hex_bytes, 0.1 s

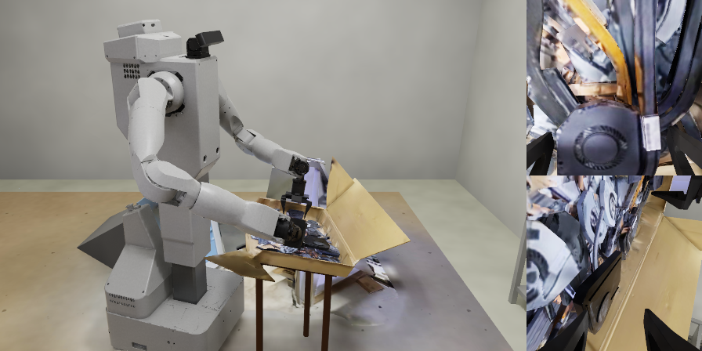R 141 803 1554, 36 50 79, 21 -86 46, 44. L 137 867 1878, -14 97 -19, -98 -12 13, 89. Camera 914, 0 34 94, 100 0 0

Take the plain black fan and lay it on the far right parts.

83F86078880E7FD80D839800800800800800800000
